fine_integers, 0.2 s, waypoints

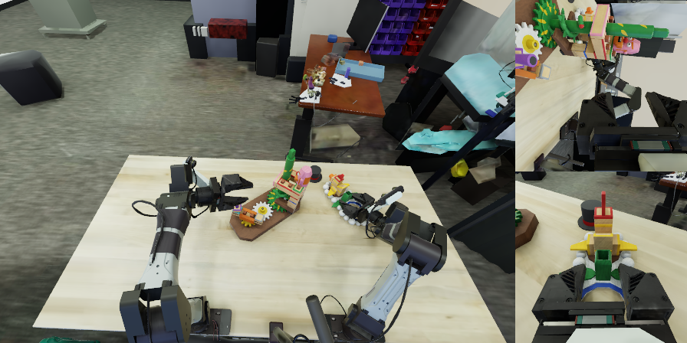R 485 -329 33, 81 54 -25, 55 -83 0, 55. L 329 118 284, 36 -90 -25, 8 -24 97, 57. Camera -58 76 865, 63 1 -78, 4 -100 2
48528,-32887,3259,-21440,-6458,-16580,5550,32949,11792,28422,18040,3361,2741,5711

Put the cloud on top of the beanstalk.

49036,-33121,3473,-21544,-6367,-16646,5592,32952,11790,28405,18051,3370,2724,5770
